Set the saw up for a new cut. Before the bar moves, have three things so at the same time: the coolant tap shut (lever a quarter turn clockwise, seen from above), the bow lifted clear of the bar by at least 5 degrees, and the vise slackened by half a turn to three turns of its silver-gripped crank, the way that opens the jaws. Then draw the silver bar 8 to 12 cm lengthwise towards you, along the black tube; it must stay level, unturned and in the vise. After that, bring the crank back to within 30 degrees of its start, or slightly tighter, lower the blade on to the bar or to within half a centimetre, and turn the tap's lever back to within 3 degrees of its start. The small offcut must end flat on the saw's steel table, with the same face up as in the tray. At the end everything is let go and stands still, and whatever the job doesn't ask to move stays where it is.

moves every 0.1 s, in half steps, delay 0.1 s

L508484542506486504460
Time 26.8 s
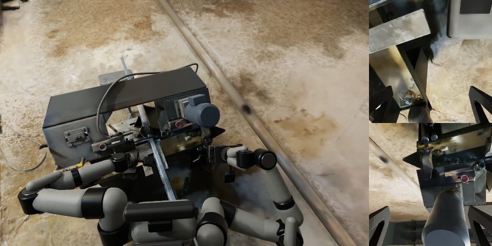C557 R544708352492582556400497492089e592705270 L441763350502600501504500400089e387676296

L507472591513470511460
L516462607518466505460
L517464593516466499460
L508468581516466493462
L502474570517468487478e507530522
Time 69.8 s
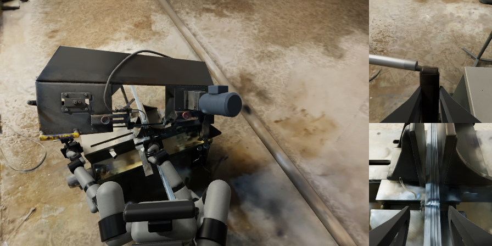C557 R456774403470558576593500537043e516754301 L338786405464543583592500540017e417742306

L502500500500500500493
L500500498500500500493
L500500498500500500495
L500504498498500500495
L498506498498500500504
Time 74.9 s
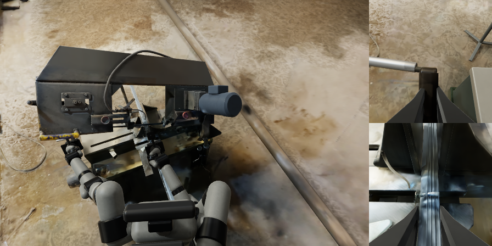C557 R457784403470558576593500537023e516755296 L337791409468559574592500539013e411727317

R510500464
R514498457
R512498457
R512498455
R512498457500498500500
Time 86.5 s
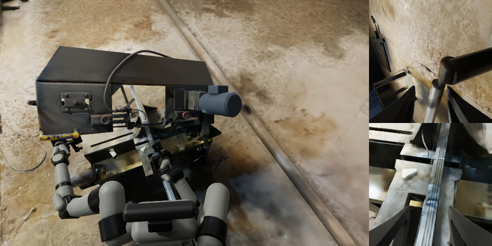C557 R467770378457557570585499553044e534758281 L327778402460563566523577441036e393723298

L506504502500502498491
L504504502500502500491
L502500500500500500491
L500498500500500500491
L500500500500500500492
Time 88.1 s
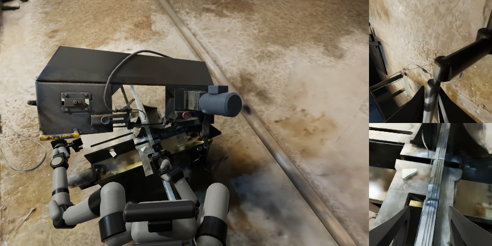C557 R467770378457557570585499553044e534758281 L330777397462566565524574438015e390724289

L511534437498500500500
L510544430
L512552431498498498500e499508442
L510558428498498498500e503508446
L506562430496498498514
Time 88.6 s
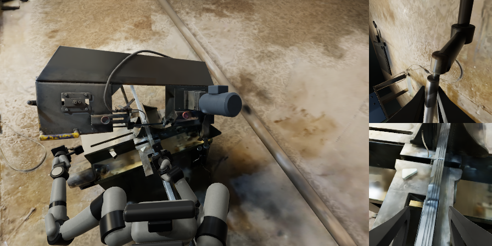C557 R467770378457557570585499553044e534758281 L334778386463562569521578441014e389727275

L504568430494496498509
L503570436492496498500
L503572438492496496500
L501574444492496494500
L501574448490496493500
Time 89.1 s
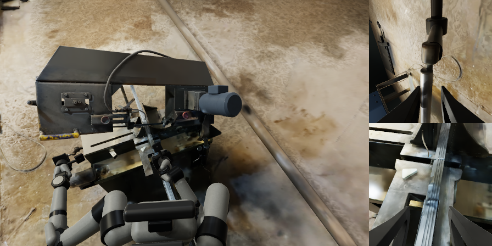C557 R467770378457557570585499553044e534758281 L335783379463560571519580443024e390729268

L500572454488496493500
L502566460488496493500
L502560466484496493495
L503554474482498493495
L501548480474498491491
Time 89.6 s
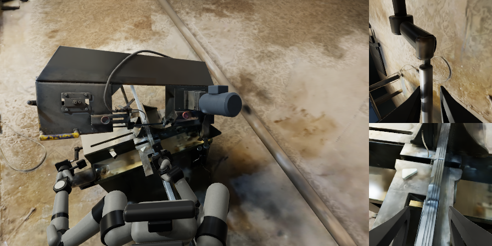C557 R467770378457557570585499553044e534758281 L335794373464565567524576439020e391730268

L503548480469498488493
L503544484469500488494
L503544484471500488500
L499540486475498489500
L499536488477498489500
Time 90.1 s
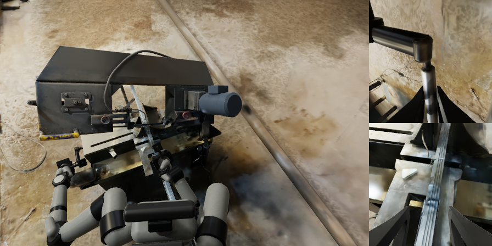C557 R467770378457557570585499553044e534758281 L335800373469579554528561426014e389727274

L497532490478498491505
L494526494480500493500
L492520496484500495500
L490514495488498497500
L490498493494498502520
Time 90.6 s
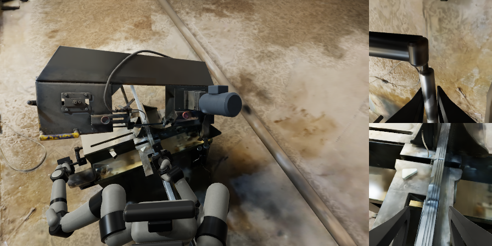C557 R467770378457557570585499553044e534758281 L335805373477589540533546417014e388725282

L491488487498500504520
L499470482502500502524
L509456476506500502513
L514458467504500504507
L516470459500500502500e481470441
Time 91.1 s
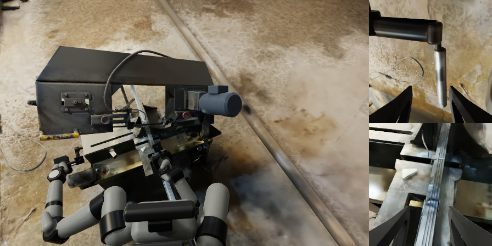C557 R467770378457557570585499553044e534758281 L334796371473586543532550420043e386722276

L516494469e488478467
L507508484
L504510494
L504504498
hold
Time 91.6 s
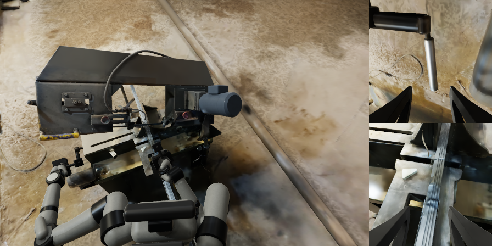C557 R467770378457557570585499553044e534758281 L335793367473587542532549419044e384719269

hold
hold
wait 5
L519452491506506498507
L535406482510510495507
L550408463504516494500
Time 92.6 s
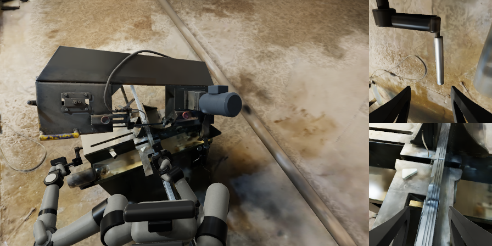C557 R467770378457557570585499553044e534758281 L337784367474584547531554422048e386720264

L557428447502516492500
L550432435502510494500e562562427
L547420442506510496500e565564443
L543404452510508501500
L538394456512508503500
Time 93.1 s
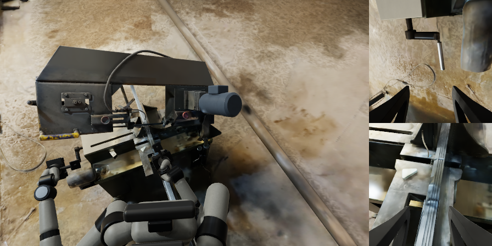C557 R467770378457557570585499553044e534758281 L349759356482581555523558422050e397730247

L550402457510512503500e553542483
L547416448508510500500e556550495
L544402456512508503500
L546388462514510507500
L550394469512512507500
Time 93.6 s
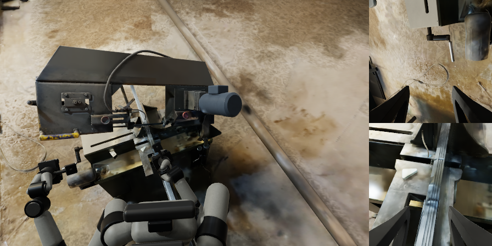C557 R467770378457557570585499553044e534758281 L361732345484575564513566426050e408737242

L546396468512510507500e511510513
L545390480514510509500e497502518
L545386490516512509500
L540386508514512509500
L537382526514512509500e444456527
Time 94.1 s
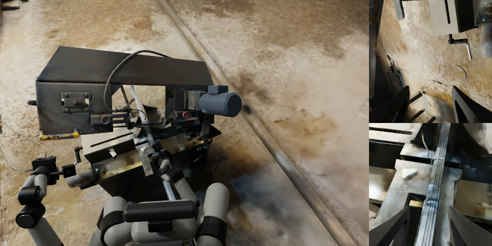C557 R467770378457557570585499553044e534758281 L373704339486566574502575434050e408736245

L529384548512512509500e428436532
L519392561510512507500
L510436541504508502500
L505470514
L496496500
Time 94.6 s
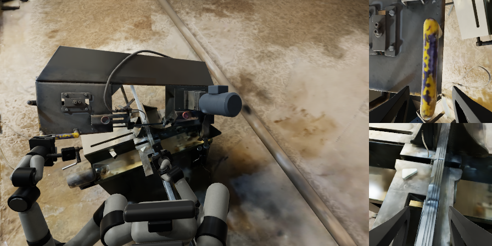C557 R467770378457557570585499553044e534758281 L380682349489559580491579440050e394724254

L494498498
L494498498
L494498498
hold
hold
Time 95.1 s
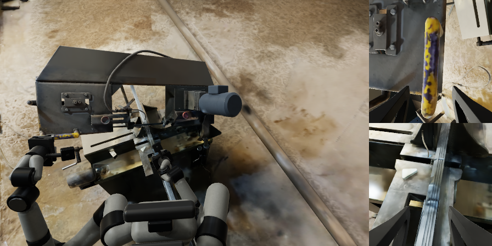C557 R467770378457557570585499553044e534758281 L379681349489559580491579440050e394724254

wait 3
L497518524
L493534550
L491534550
L496524538e493484490
L497510520502498504495e495486488
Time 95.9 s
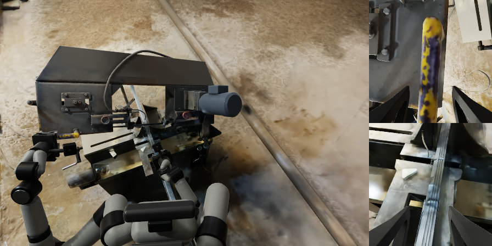C557 R467770378457557570585499553044e534758281 L378687357491560580493580440050e393724254

L500506506500498504495
L496498500502498502492
L498498500502498502492
L498498500502498502492
L498498500502498502492
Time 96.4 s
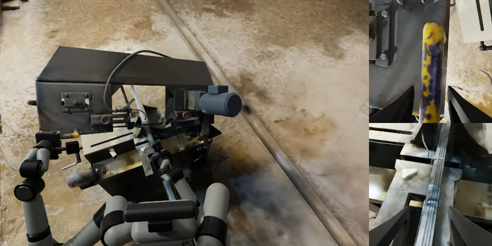C557 R467770378457557570585499553044e534758281 L378688358490560580492579440037e392722253

L498498500500500500492
L500500500500500500492
L502500500500500500492
L500500500500500500492
L500502498498500500492
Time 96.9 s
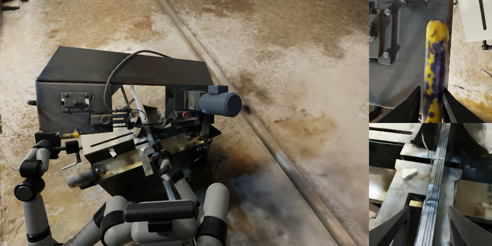C557 R467770378457557570585499553044e534758281 L378687359490558581492580441023e392722253

L500504498498500500492
L500504498498500500495
L500504498498500500495
L498510496498500500506
L494516492
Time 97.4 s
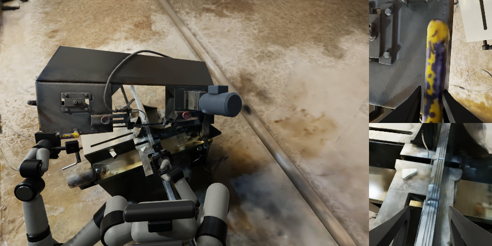C557 R467770378457557570585499553044e534758281 L378687359490558581492580441022e393722253

L485536487500500494500
L479552483500498492500
L471574480499498488500
L465588478499498486500
L463602478499498486500e547554480
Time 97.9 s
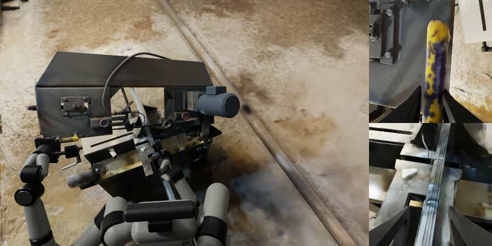C557 R467770378457557570585499553044e534758281 L374695357492556583494583444022e397727249

L461612478499498484500e551560489
L463618478501498482500
L465616480503498482500
L467618482503498482500
L471622482503498482500e546546508
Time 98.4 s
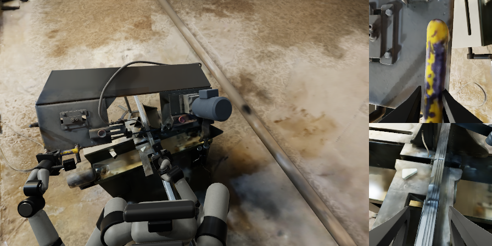C557 R467770378457557570585499553044e534758281 L366720354498553585504585447022e406737245

L473624485503498482500e545550520
L475618489503498482500
L480600491503498484500
L484590493503498486500
L488576495503500490500e515520519
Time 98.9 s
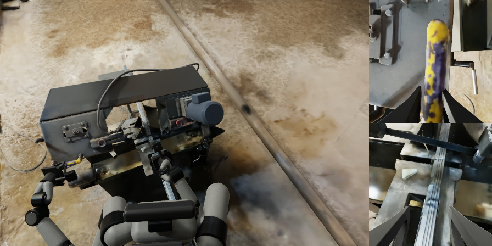C557 R467770378457557570585499553044e534758281 L360746352505549587514586451022e414744247

L488570495501498490500e515520523
L490550497498498492500
L494534498
L498526496
L502526494
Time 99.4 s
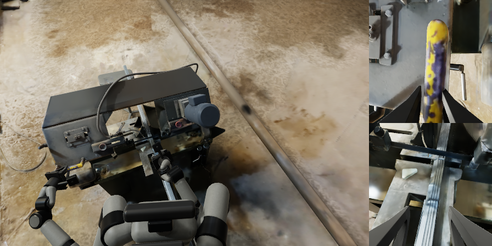C557 R467770378457557570585499553044e534758281 L359756352508548588518586452022e415747250

L498514496498498498525e512510509
L496502498496498498525e507508512
L493474474498498500515
L493448448
L519436481488508497492
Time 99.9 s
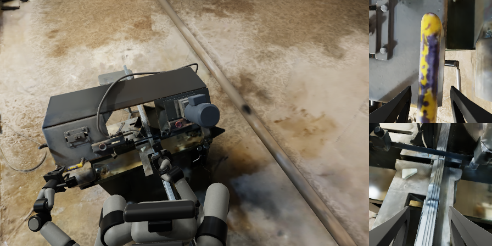C557 R467770378457557570585499553044e534758281 L357755347506549587519585450045e416747250

L553438529472520493495
L569416562468526494492e438470527
L565410562468522494492e430462536
L573414566468518494492
L578418568466516498492
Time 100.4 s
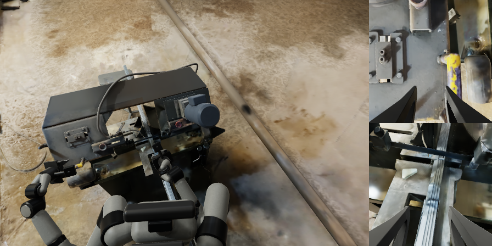C557 R467770378457557570585499553044e534758281 L367742351520568571518568429033e408741250

L590424577468510502492
L596434581470506504492e413402553
L600452581472502508492e415382558
L602468586473498513492
L610490586481496513493
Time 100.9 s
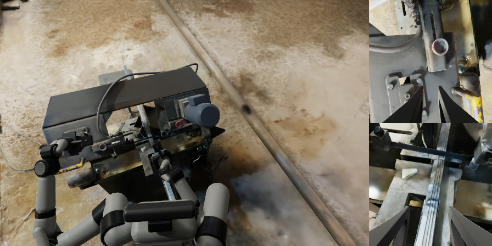C557 R467770378457557570585499553044e534758281 L391726371522587544517541410016e387717265

L603490588491492516495
L604504582499490512495
L600514577508486508495
L594518573514480505500
L594528579516470505500e579358626
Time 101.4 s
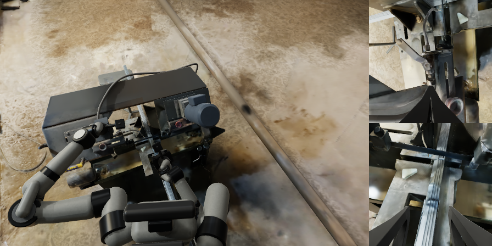C557 R467770378457557570585499553044e534758281 L418730390516590541524536410000e380680287

L563540551508478504500e559440593
L532560504494494502500e526490545
L496530494
hold
L502490506
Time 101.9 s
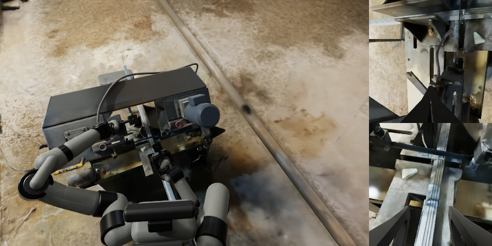C557 R467770378457557570585499553044e534758281 L427736397509589545533540415000e389664301

L502490506
L502490504
L502494502
L500496502
hold
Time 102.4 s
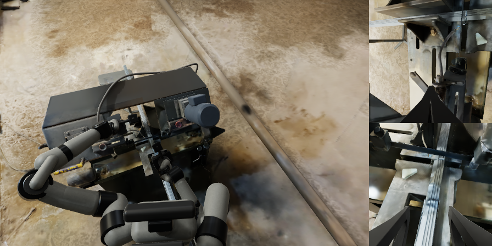C557 R467770378457557570585499553044e534758281 L427735398509588547533542415000e389664301

hold
L502518502
L504536504
L506552500
L504558498494500502500
L502542500
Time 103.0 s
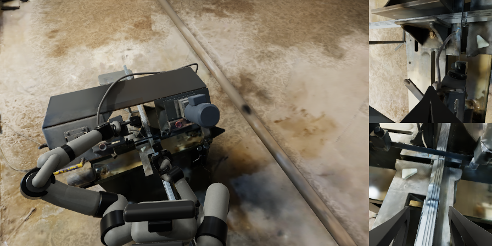C557 R467770378457557570585499553044e534758281 L428740399510587548533542416000e390666303

L500526502
L498514504
L498506506
L493504512
L491504516
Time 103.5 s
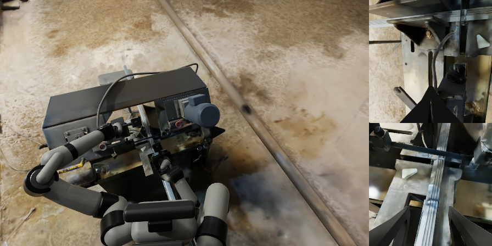C557 R467770378457557570585499553044e534758281 L428743400509588547533542415000e391667305

L485506519
L481510521
L475508521
L469510516
L461510512
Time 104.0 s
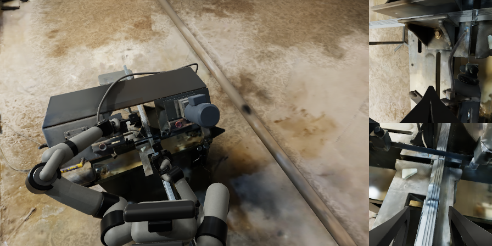C557 R467770378457557570585499553044e534758281 L425743405511588547533542415000e392667307

L459510510
L458510504
L456510500
L454508494
L452508489
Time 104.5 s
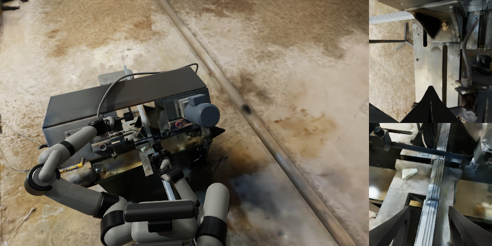C557 R467770378457557570585499553044e534758281 L418742407511587547532542415000e391667306

L455510482
L459514476
L465516476
L469518478
L475520483494496502500
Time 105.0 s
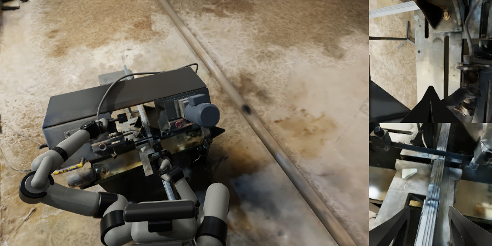C557 R467770378457557570585499553044e534758281 L412741405512586549531544416000e387669301

L477522485494494502500
L492516496492494504500
L506508506492494504500
L507484512494496504500
L514462509
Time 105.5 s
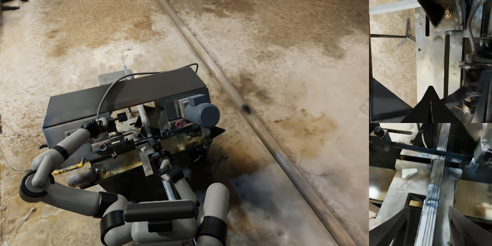C557 R467770378457557570585499553044e534758281 L412740406510587548533542415000e388668301

L495450480
L482440457
L483460451
L490480465e478510457
L491490474e486510469
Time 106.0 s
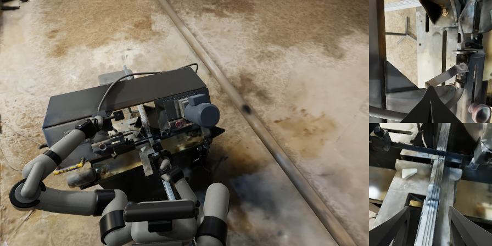C557 R467770378457557570585499553044e534758281 L410731399509588547533541415000e385667294

L493490480
L495488484
L497494484
L499498486
L497496490
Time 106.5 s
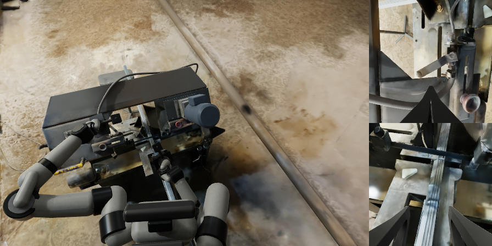C557 R467770378457557570585499553044e534758281 L409729394509588547533541415000e382671288

L497496490
L499496490
L500496492
L502498494e510438497
L502502496e514410501
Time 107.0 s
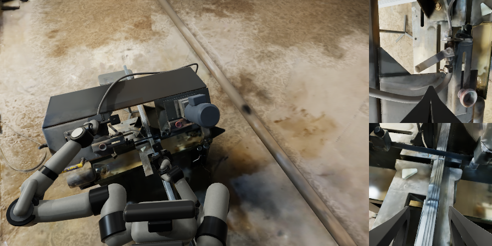C557 R467770378457557570585499553044e534758281 L408726393509587548532543416000e379681285

L501534488492500498500e516400505
L496514496e516402505
L496506498e516394507
L498508496e516390507
L496508498e516388509
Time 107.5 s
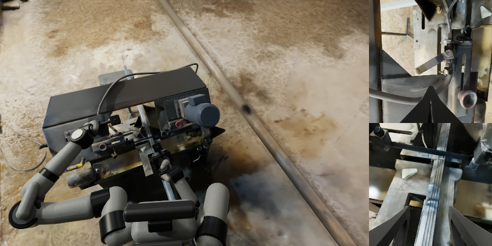C557 R467770378457557570585499553044e534758281 L409728392510587547532542415000e379684285

Le516390507
Le516386509
L502498500e516390507
L502504498e516386509
Le516388507
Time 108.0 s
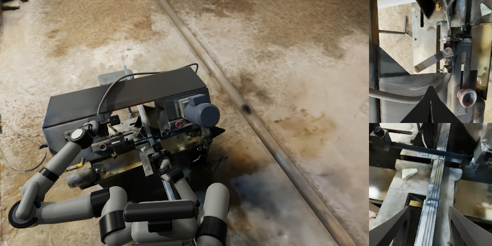C557 R467770378457557570585499553044e534758281 L408729392510588547533542415000e379684285

Le516386509
Le516388507
L502510496e516386509
Le516390507
Le516386509
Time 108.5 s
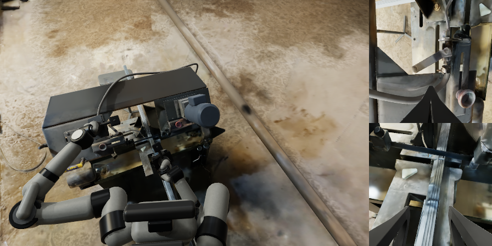C557 R467770378457557570585499553044e534758281 L408729392510588547533541415000e379684284

L500494502e516388507
L502506498e516386509
Le516388507
Le516386509
L502494502e516388507
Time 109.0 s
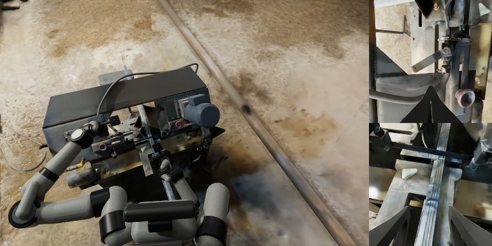C557 R467770378457557570585499553044e534758281 L408728392510588547533542415000e379683285

L500508498e516386509
Le516390507
Le516388507
L502496502e516390507
L502506498e516388509
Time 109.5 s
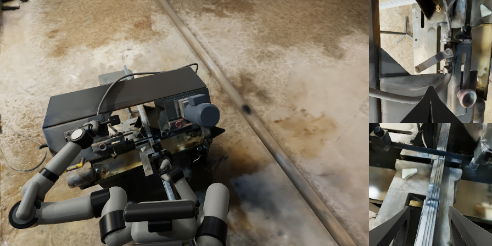C557 R467770378457557570585499553044e534758281 L408728392510588547533542415000e379684285

L498496502e516390507
Le516388509
Le516390507
L502504498e516386509
Le516390507
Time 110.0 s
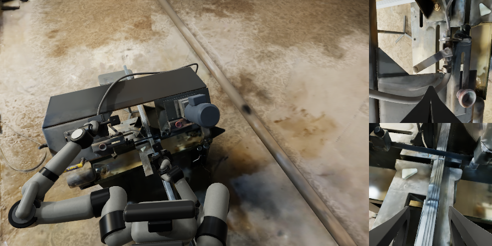C557 R467770378457557570585499553044e534758281 L408728392510588547533541415000e379683285

Le516388507
Le516390507
L502504498e516388507
Le516390507
Le516388507
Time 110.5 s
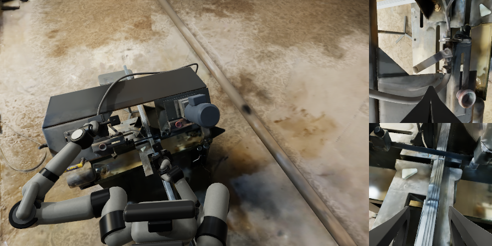C557 R467770378457557570585499553044e534758281 L408728392510588547533541415000e379684285

Le516390507
L500504498e516388507
Le516392507
L502506498e516386509
Le516388507
